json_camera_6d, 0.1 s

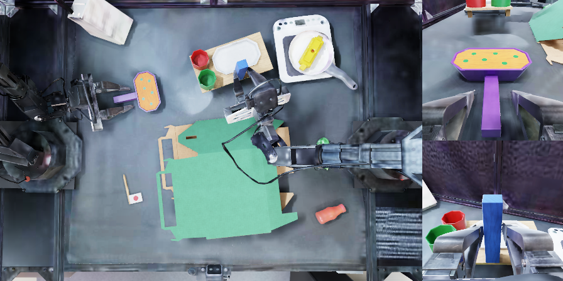R 73 -162 718, -33 -90 30, 94 -34 2, 22. L -234 -119 847, 93 -19 33, 22 98 -4, 43. Camera 852, -1 -4 -100
{"right": {"position": [0.073, -0.162, 0.718], "rotation": [-0.088, -0.288, -0.954, 0.940, -0.340, 0.016], "gripper": 0.022}, "left": {"position": [-0.234, -0.119, 0.847], "rotation": [0.311, -0.112, -0.944, 0.217, 0.975, -0.044], "gripper": 0.043}}

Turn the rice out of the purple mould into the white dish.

{"right": {"position": [0.073, -0.162, 0.716], "rotation": [-0.081, -0.287, -0.954, 0.940, -0.340, 0.022], "gripper": 0.000}, "left": {"position": [-0.233, -0.119, 0.851], "rotation": [0.326, -0.120, -0.938, 0.214, 0.976, -0.050], "gripper": 0.042}}
